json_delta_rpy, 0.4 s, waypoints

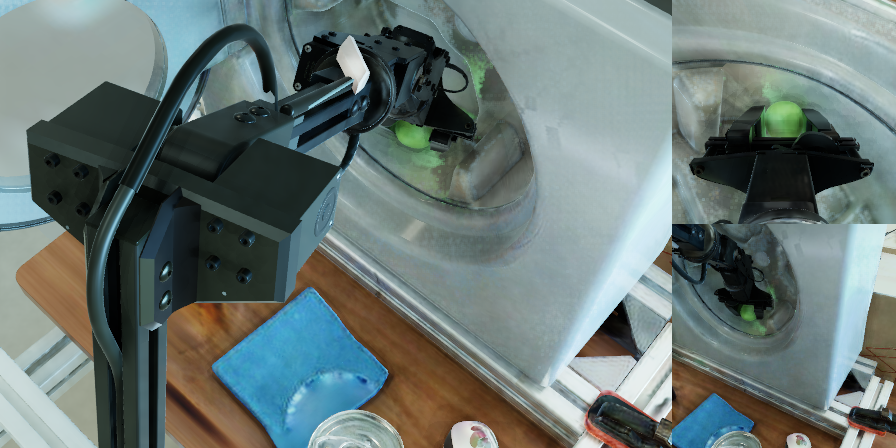R 384 140 128, 46 17 -87, -35 94 -1, 31. Camera 8 -135 680, 40 38 -83, 70 -72 0

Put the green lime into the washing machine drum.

{"arm": {"position": {"x": 1.6, "y": -1.3, "z": 0.2}, "rotation": {"roll": 0.2, "pitch": -0.1, "yaw": -0.6}, "grip": 0.44}}
